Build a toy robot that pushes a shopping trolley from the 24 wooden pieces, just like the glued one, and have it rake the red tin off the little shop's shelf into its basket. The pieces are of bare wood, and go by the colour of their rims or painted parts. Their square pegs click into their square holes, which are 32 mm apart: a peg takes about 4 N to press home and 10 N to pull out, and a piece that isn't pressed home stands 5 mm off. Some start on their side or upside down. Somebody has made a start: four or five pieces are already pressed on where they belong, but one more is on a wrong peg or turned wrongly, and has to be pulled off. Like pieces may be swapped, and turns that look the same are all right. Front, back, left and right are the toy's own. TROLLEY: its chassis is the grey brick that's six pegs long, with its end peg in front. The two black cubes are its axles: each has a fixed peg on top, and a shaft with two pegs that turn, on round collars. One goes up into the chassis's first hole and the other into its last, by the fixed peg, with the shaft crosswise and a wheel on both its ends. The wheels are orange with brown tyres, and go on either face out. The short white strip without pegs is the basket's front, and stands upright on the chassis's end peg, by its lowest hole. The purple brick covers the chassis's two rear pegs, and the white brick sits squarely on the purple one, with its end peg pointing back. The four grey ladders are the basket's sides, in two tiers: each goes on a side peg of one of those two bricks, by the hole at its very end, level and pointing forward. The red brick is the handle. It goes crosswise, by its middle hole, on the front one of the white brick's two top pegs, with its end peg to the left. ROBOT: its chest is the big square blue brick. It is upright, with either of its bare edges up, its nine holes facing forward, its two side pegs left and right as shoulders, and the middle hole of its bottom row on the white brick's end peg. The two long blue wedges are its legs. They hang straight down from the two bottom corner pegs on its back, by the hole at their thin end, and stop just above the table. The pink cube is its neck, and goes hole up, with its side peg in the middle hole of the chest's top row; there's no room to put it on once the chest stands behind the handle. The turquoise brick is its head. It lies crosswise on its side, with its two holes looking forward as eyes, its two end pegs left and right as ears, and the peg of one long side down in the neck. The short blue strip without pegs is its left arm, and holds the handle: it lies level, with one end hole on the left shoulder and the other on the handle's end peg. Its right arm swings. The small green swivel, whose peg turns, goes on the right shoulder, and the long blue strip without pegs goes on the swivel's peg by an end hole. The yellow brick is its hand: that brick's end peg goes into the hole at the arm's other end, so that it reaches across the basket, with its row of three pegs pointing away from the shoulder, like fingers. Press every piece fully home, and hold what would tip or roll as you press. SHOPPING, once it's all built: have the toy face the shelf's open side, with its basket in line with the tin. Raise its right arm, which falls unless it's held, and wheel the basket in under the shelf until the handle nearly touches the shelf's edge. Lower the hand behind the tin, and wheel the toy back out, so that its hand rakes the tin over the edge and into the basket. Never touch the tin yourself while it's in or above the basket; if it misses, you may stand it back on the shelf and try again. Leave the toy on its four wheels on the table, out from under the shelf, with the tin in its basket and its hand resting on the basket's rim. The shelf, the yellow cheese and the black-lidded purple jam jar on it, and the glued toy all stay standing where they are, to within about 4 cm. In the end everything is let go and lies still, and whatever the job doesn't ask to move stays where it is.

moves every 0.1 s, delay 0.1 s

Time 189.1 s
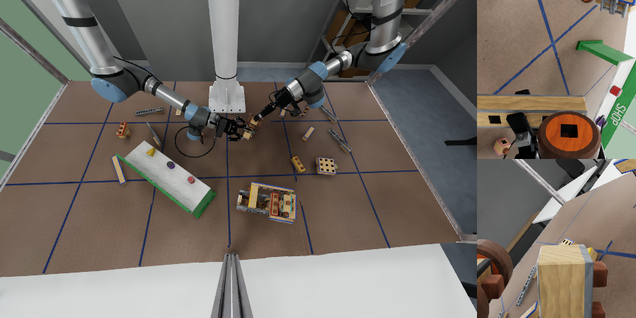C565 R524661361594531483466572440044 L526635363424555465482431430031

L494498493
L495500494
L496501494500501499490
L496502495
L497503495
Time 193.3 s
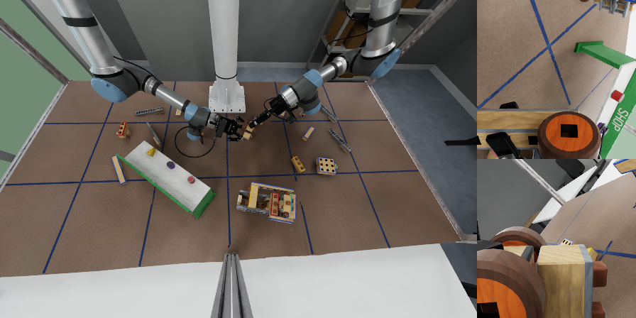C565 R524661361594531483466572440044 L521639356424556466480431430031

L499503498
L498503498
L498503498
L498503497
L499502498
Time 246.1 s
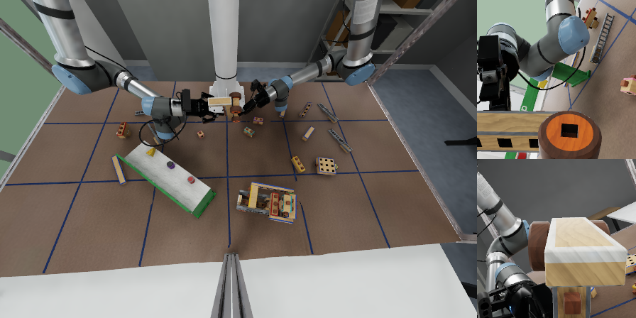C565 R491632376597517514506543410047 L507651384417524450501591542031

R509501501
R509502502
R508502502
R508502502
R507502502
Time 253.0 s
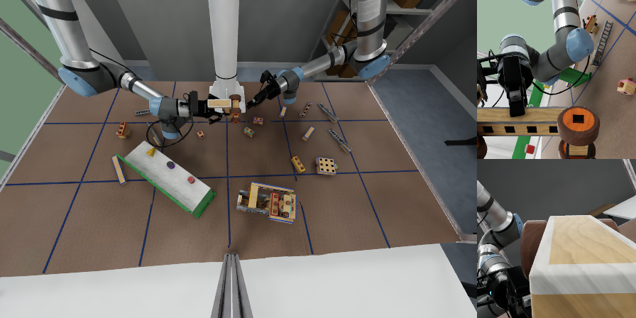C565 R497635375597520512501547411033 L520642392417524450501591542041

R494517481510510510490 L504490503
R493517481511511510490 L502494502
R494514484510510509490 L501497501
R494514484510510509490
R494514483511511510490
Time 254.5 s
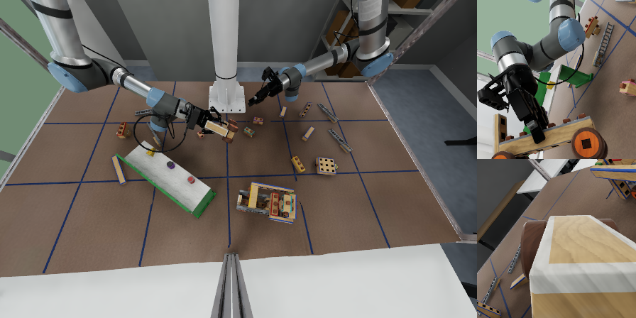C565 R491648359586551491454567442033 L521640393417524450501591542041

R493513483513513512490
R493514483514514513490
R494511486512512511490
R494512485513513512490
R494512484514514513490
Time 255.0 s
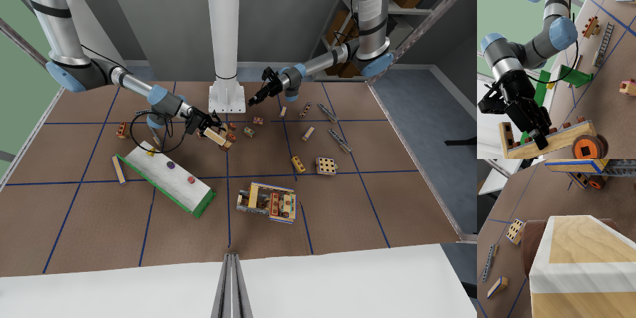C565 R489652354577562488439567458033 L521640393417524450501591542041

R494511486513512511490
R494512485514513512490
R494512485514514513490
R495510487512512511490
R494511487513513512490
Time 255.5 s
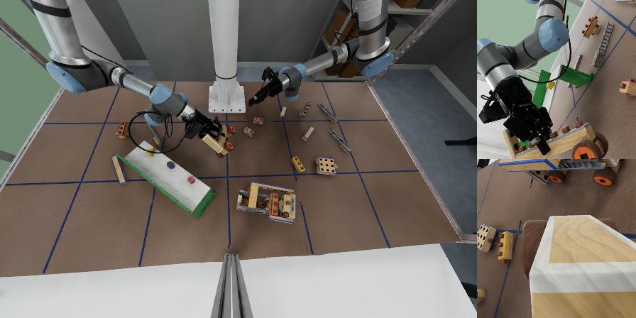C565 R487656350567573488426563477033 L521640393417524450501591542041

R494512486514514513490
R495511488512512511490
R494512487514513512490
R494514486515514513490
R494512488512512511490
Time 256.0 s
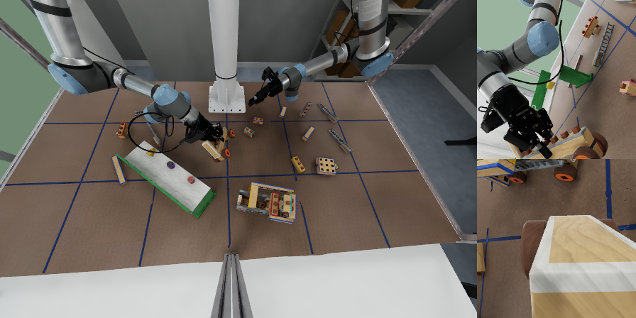C565 R486659346556582491417556496033 L521640393417524450501591542041

R494513487513514512490
R494514487514515513490
R495512489512512511490
R494514489514513512490
R494515488515514513490
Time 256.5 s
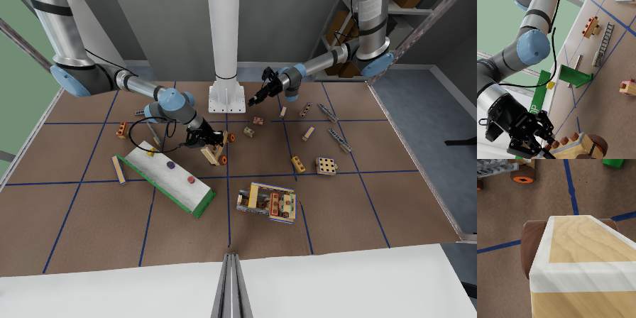C565 R484663342545589496412545514033 L521640393417524450501591542041

R495513490512512511490
R495515489513513512490
R495516489514514513490
R495514491512512511490
R495515491513512512490
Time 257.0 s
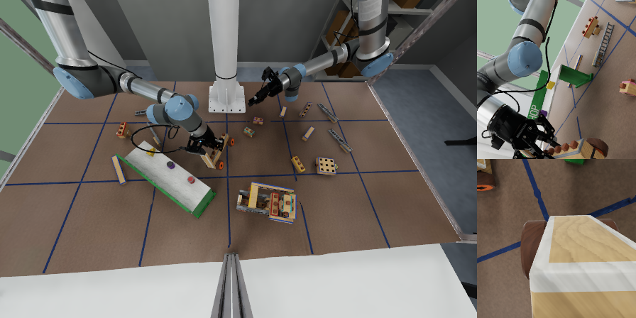C565 R483667339533594504410530532033 L521640393417524450501591542041

R495516492513512512490
R496516492512512512490
R496516493512512511490
R497515494511511510490
R497515495510510509490
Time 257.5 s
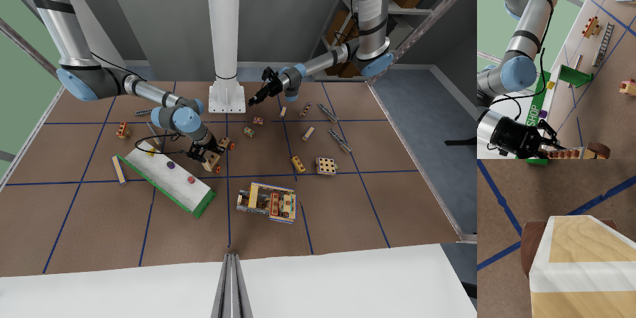C565 R482672337523597512412515545033 L521640393417524450501591542041

R497514496509509508490
R498513497508508507490
R498510498506506505490
R499509498504504504490
R499508499503503503490
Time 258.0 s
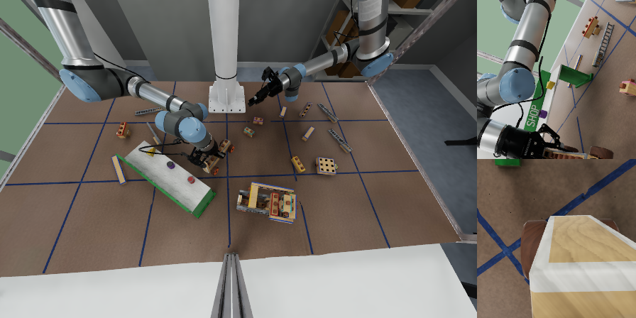C565 R481676336517597519416504553033 L521640393417524450501591542041

R499508499502502502490
R499508500
R499508500
R500507500501501501490
R500507501
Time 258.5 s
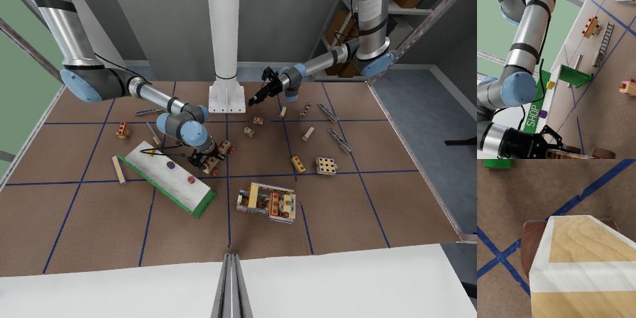C565 R481678335516597520416503555033 L521640393417524450501591542041

R501506501
R501506502501501501490
R501506502
R501506502
R501506502
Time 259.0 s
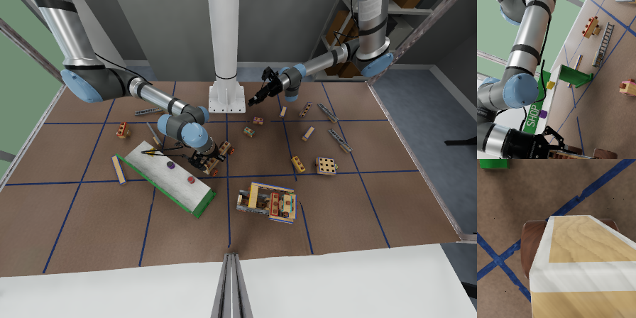C565 R481679335516597520417502556033 L521640393417524450501591542041

R501506502501501501490
R501505501
R500505501
R500505501
R500505502501500501490
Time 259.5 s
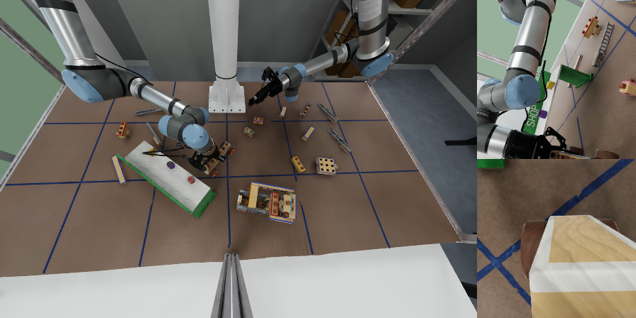C565 R481680335515597521417501556033 L521640393417524450501591542041

R501505502
R501504502
R501504502
R500503502
R500502502
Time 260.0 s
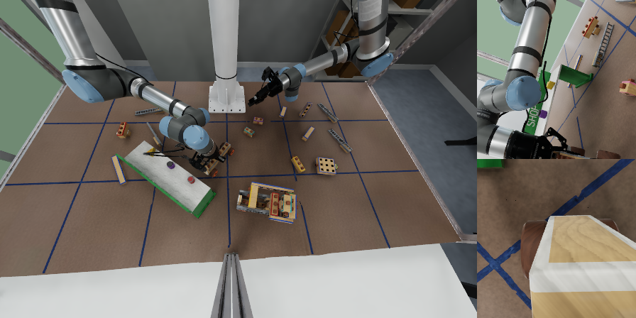C565 R481681335515597521417500556033 L521640393417524450501591542041

R500502502
R501502502
R501502502
hold
hold
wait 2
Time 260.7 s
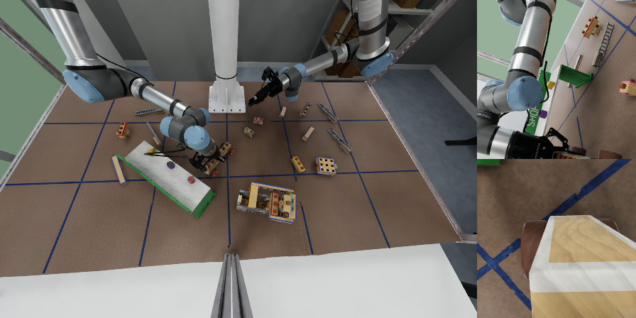C565 R481682336514597522417500556033 L521640393417524450501591542041

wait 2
R499502500
R499504500501501500490
R499506500
R500507500
R500507500
R500506500
R501506500
R501506500
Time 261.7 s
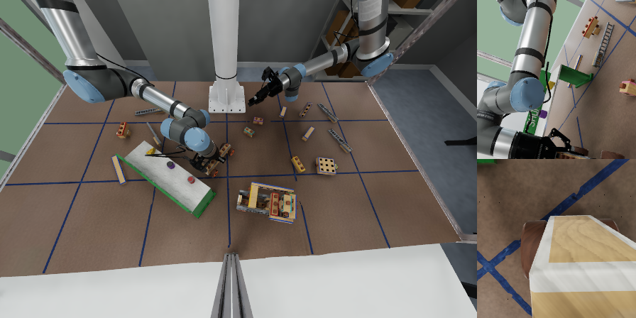C565 R481684336514596522418499557033 L521640393417524450501591542041

R501505500
R500505500
R500504499
R500504499
R500504499
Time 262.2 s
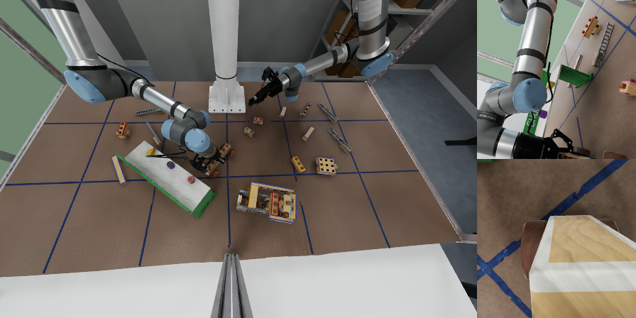C565 R481686336514596522418499557033 L521640393417524450501591542041

R500504500
R501504500
R501504500
R500504500
R500504500
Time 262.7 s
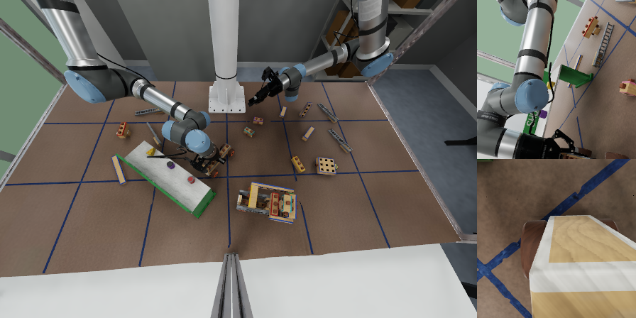C565 R481687336514596522418499557033 L521640393417524450501591542041

R500504499
R500503499
R500503499
hold
R501501500499500499514
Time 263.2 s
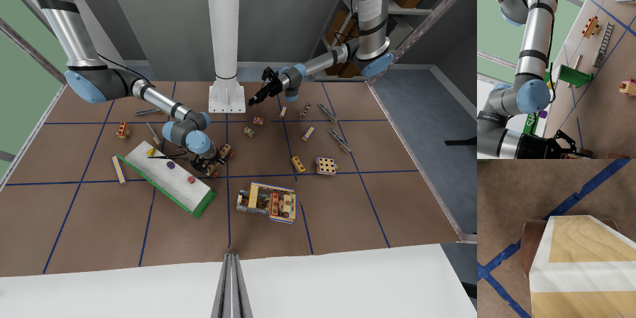C565 R481688336514596522418499557033 L521640393417524450501591542041

R500500500499500499511
R500500500499500499511
R499500500499500500511
R500500500500500500511
hold
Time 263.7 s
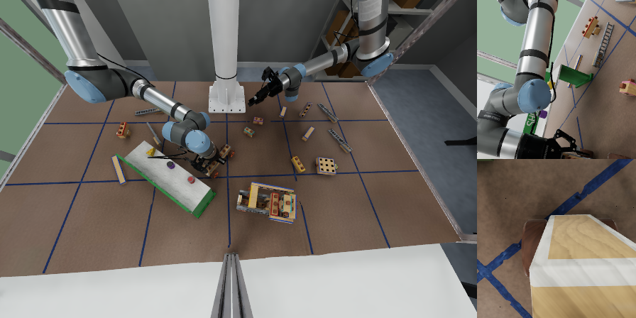C565 R481688336515596521418500557043 L521640393417524450501591542041

hold
hold
hold
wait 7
R499495499 L502506501499501496537
R498490497 L505511503498503493537
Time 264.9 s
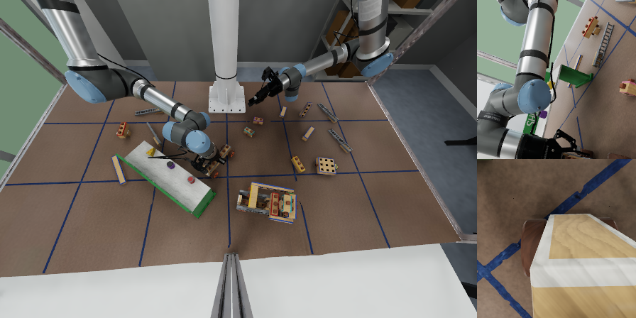C565 R481688336515596522418500557043 L521640393417524450501591542041

R497486496 L507517504497504489537
R497485496 L507517504496505488537
R496482496500499500500 L507517504496505488522
R496480496 L507516504496505488507
R495478495500497501500 L507515504497505487500
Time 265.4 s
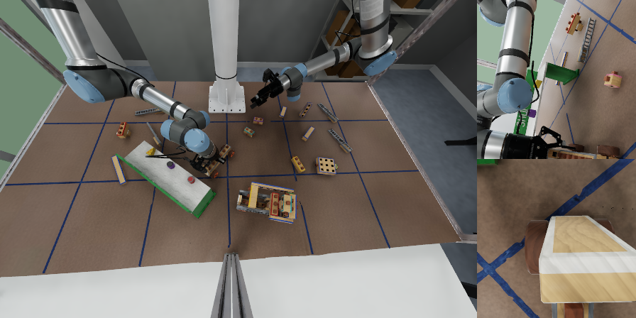C565 R481684335515596522417500557043 L523645394418531452513592538078

R495477495501497501500 L507515504497505487500
R496479495501497501500 L505512504497504489500
R494480499502492501500 L506514504497505487500
R491481502504488502500 L507515504496506485500
R489482505505485503500 L507516504496507484500
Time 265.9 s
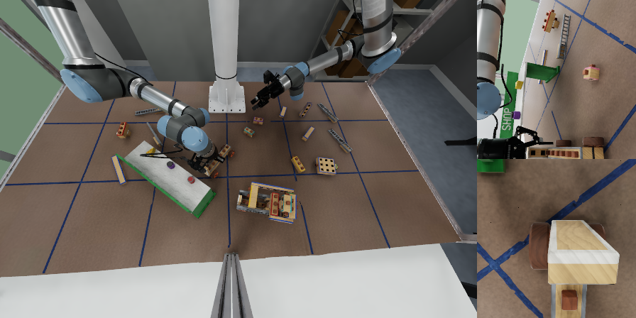C565 R479678334512596524415498552043 L525649395420540455526590534078

R486484508505483503500 L507517504496507483500
R484486511506482504500 L507517504497508483500
R483488513506482504500 L507517504497508482500
R486491511505485503500 L506513504498506486500
R485493512504486503500 L506513504498506486500
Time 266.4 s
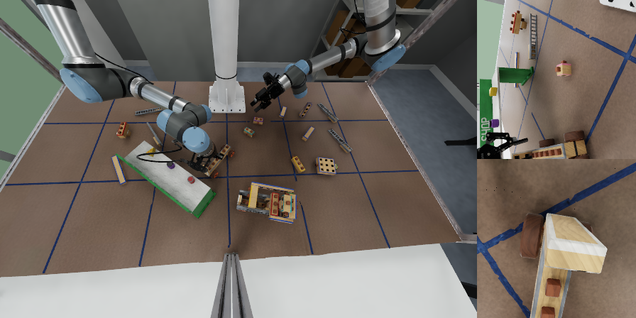C565 R474674337503595531407491536043 L527654396425552459544585528078

R485494513504486503500 L506512504498506487500
R483494514504485503500 L506512504498507486500
R484495515504485503500 L506512503499507486500
R484496516505485503500 L506512503499507486500
R484497517505485503500 L506512503499506486500
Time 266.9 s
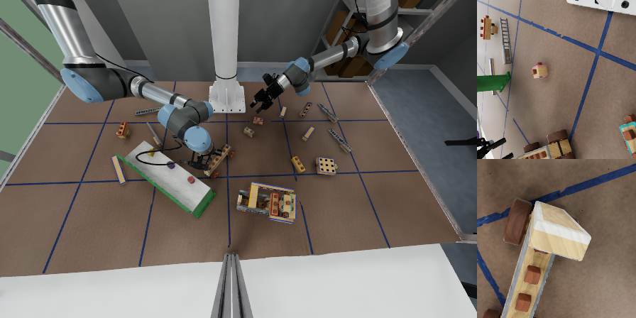C565 R470673341496593535403487521043 L529658397431562463557579523078

R483498518505486503500 L506512503499506486500
R483498518505486503500 L506512503499506486500
R486498515504489502500 L505509503500505489500
R486499515504489502500 L504509503500505490500
R485499515504488502500 L504509503500506490500
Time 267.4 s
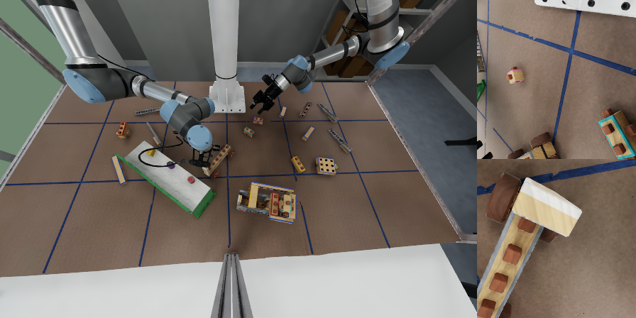C565 R465672346488591539402484507043 L531661398438570466569570519078

R483500517504487503500 L504509503500506489500
R482500518504487503500 L504510503500507488500
R484501516503488503500 L504508503500506490500
R484501516503488502500 L504508503501506490500
R483501517504488502500 L504509503501505490500
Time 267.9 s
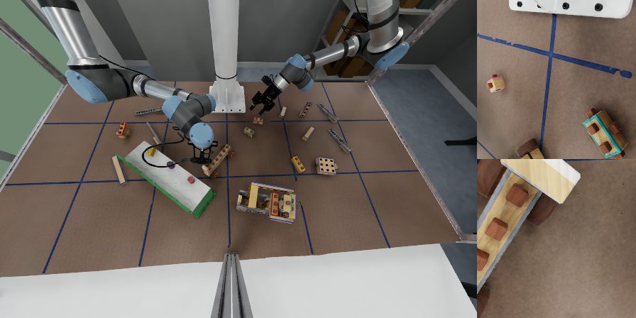C565 R460672350481589540402481494043 L532664399444577469577562514078

R483501517504488503500 L504509503501506489500
R482501518504488503500 L504510503501506489500
R483501517504488503500 L504509503501506489500
R483501518504488503500 L504509503501506489500
R482501518504488503500 L504509503502506489500
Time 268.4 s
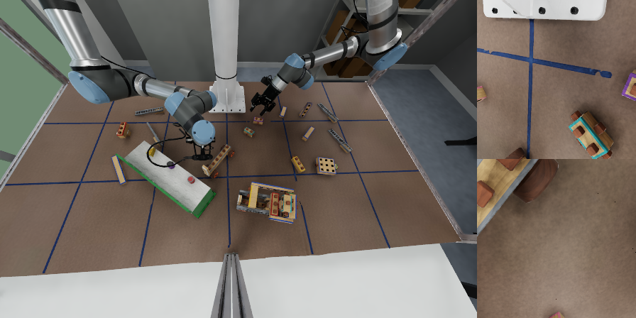C565 R456672355473587541404479481043 L533667400451583473585553510078

R482501518504488503500 L504509503502506489500
R481501519504488502500 L504509503502506489500
R482502518504488502500 L504509503502506489500
R481502519504488502500 L505510503502506490500
R482502519504488503500 L505510503502505490500
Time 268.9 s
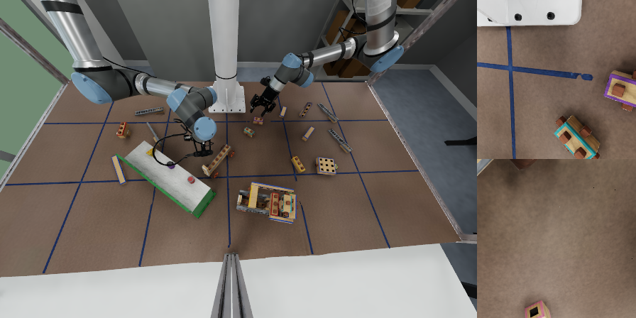C565 R450672360466585541408478469043 L535670400460589477591542505078

R481502519504488503500 L505510503503505490500
R481502519504488503500 L505510503503505490500
R481502518503488503500 L505510503503506490500
R485501515503490502500 L504508502502505492500
R485501515503490502500 L504508503503505492500
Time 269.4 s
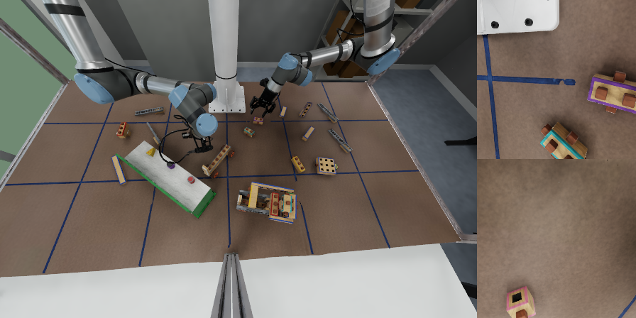C565 R445672366459582539413477457043 L536673401468593482595532501078

R485502515503490502500 L504508503503505492500
R484502516503490502500 L504509503503505491500
R483502517503489502500 L504510503503505491500
R482502518503489502500 L505511503504505490500
R484502516503491502500 L504510503503504492500
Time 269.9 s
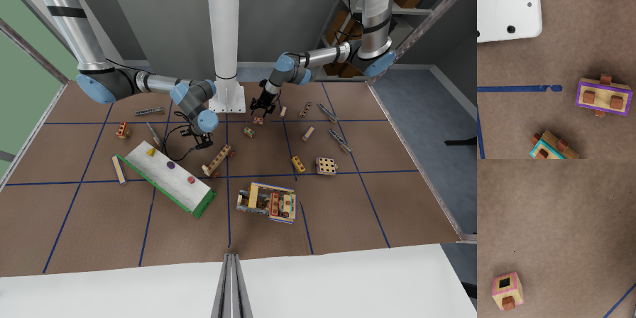C565 R440673371453580537419477446043 L538676402477596486597523496078

R484502516503491502500 L505511503504504491500
R484502516503491502500 L505511503504504492500
R483502517503490502500 L506512503504504491500
R483502518503489503500 L506513504504505491500
R482502518504489503500 L507513504504505491500
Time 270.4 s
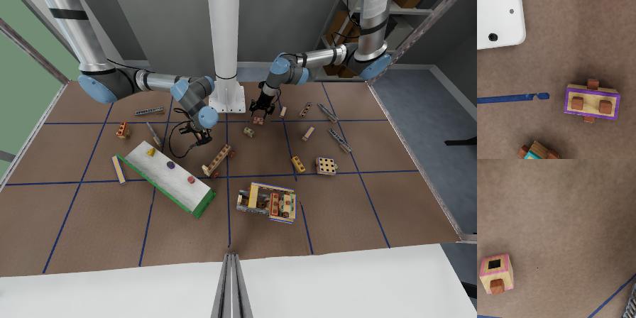C565 R436673375448578535424477439043 L539679403484598490599515493078

R484502516503490502500 L506512503504504492500
R484502517503490502500 L506513503504504492500
R483502517503490502500 L506513504504504492500
R483502517503490502500 L507514504505504492500
R482502518503490502500 L507515504505504492500
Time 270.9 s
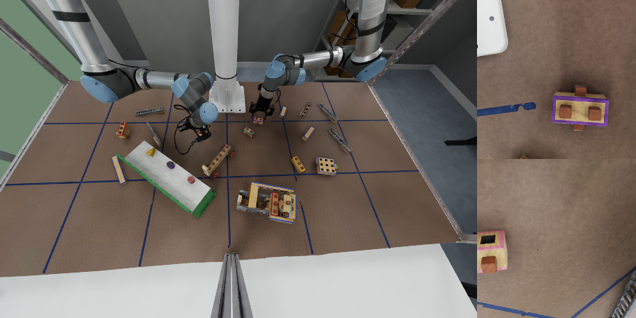C565 R431674380443576532432477430043 L541682404492600495599507489078

R482502518504489503500 L508516504505504492500
R483502517503490502500 L507515504505503493500
R483502517503490502500 L505511503503502495500
R483502517503490502500 L504508502502502497500
R482502518503490502500 L502505501
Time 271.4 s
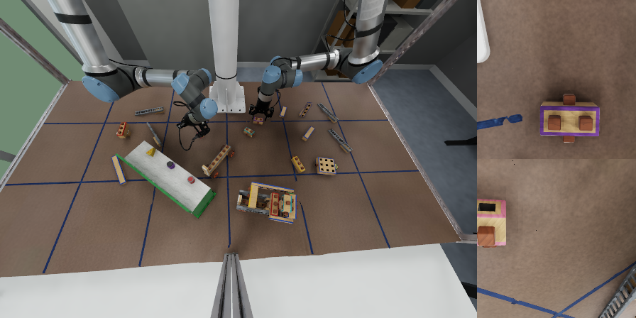C565 R426674385438573528440478423043 L543686405499600499599501486078

R482502518503490503500 L501503501
R482502519503490503500
R482502518504490503500
R482502518504490502500
R482502518504490502500
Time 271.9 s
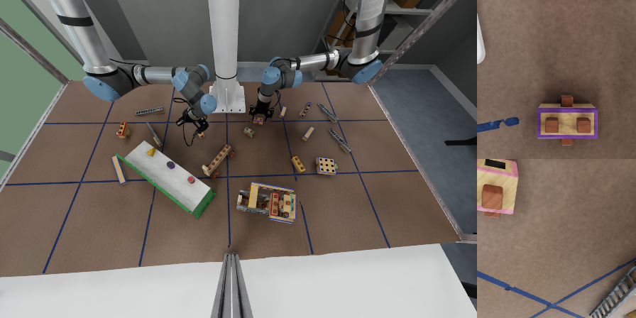C565 R421675391433570523450480416043 L543687405500600499599500485078

R482502518503490502500
R482502518503490502500
R482502518503490502500
R482502518503490502500
R485502515502491502500
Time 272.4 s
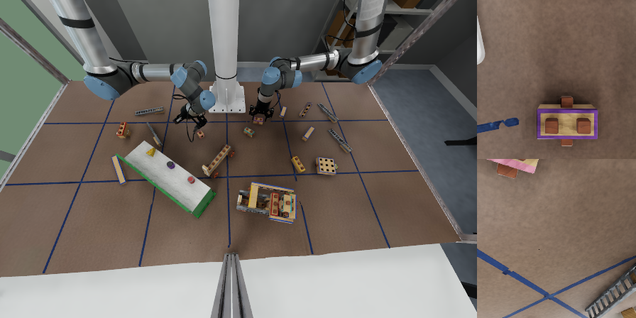C565 R416676396430569519458482411043 L543687405500600500599500485078

R485502515502492502500
R485502515502492502500
R484502516503491502500
R483502517503491502500
R482502518503491502500
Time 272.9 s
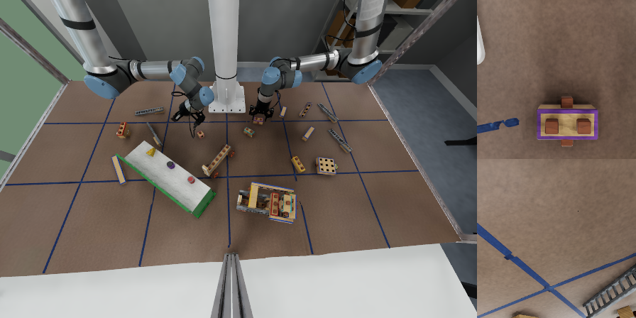C565 R412676400427567514466483407043 L543687405500600500599500485078

R482502518503491502500
R484501516503492502500
R484501516503492502500
R484501516503491502500
R483502517503491501500
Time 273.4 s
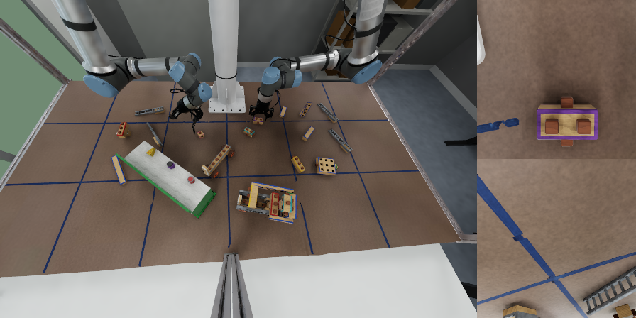C565 R407677405424565510475486404043 L543687405500600500599500485078

R482502518503491501500
R482502518503491502500
R482502518503491502500
R483502518502491502500
R482501518502491502500
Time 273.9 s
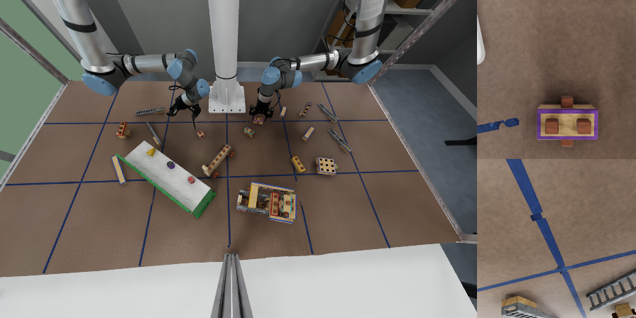C565 R402677411423563505484488402043 L543687405500600500599500485078

R482501518502492502500
R482501517503492502500
R482501517503492501500
R482501517503492501500
R483501518503492501500
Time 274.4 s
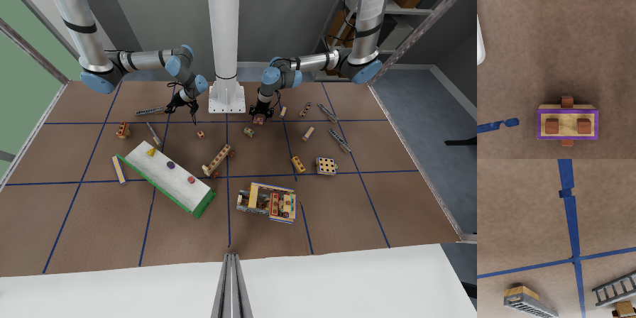C565 R396678416421562500493491401043 L543687405500600500599500485078

R483502518502491501500
R485502515502493501500
R485501515502493501500
R485501515502493501500
R484501516502493502500
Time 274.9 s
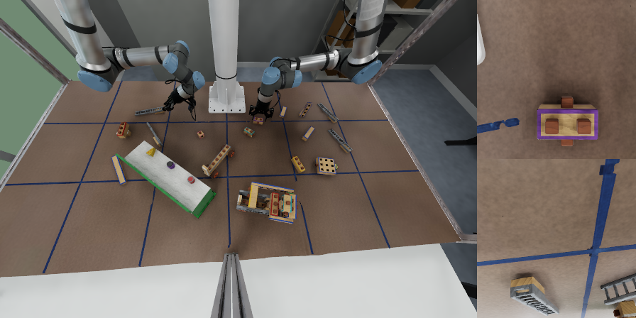C565 R391678421421561495501493400043 L543687405500600500599500485078

R484501516502493502500
R485501516502493502500
R485501515502494501500
R486500514502494501500
R488500512502495501500
